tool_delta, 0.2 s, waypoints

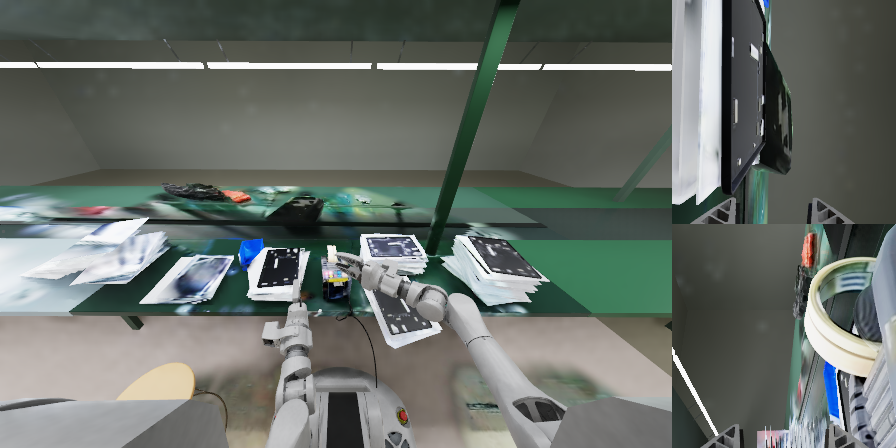R 14 486 563, -81 4 59, 3 100 -2, 40. L -146 566 505, -17 4 99, -1 -100 4, 32. Base. Camera 672, 0 50 87, 100 0 0

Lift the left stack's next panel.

R490497508501496500502 L499496502501500500499 B500500500
